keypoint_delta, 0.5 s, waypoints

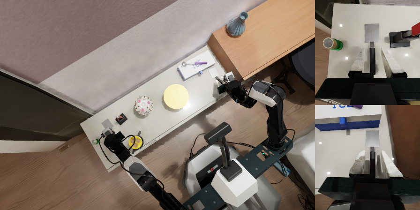R 380 1365 350, -32 65 69, 91 0 42, 40. L -268 1360 32, -40 76 51, 79 1 61, 41. Camera 1418, 0 99 15, 100 0 0

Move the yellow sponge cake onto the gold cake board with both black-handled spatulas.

R500531502511498506486499495 L500533498492501491514501508
